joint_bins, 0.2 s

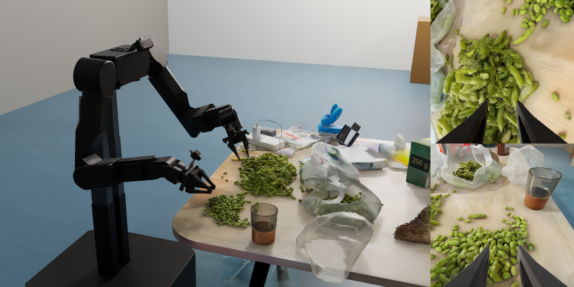R joints 4 6 -1 -106 -4 0 33, 445 -233 94, 94 0 -34, 1 -100 3, 33. L joints 29 -17 -29 94 17 -43 -71, 475 63 107, 49 -33 -81, -87 -31 -40, 34. Camera 975 -1676 818, -31 89 -34, 94 33 0

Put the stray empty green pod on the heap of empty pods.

128 128 128 128 128 128 128 87 145 134 115 111 137 111 118 87
